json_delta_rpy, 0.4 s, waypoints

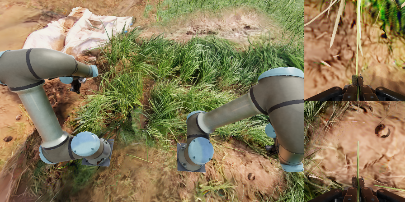R 50 -779 162, -22 0 -98, 8 100 -2, 5. L 456 571 103, -23 14 -96, -96 13 24, 3. Camera -152 -41 1142, 48 1 -88, 6 -100 1

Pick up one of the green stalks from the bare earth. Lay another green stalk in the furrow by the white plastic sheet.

{"right": {"position": {"x": 0.0, "y": 0.1, "z": 0.0}, "grip": 0.00}, "left": {"position": {"x": -0.8, "y": 0.0, "z": -4.6}, "rotation": {"roll": -0.1, "pitch": 0.0, "yaw": 0.1}, "grip": 0.20}}
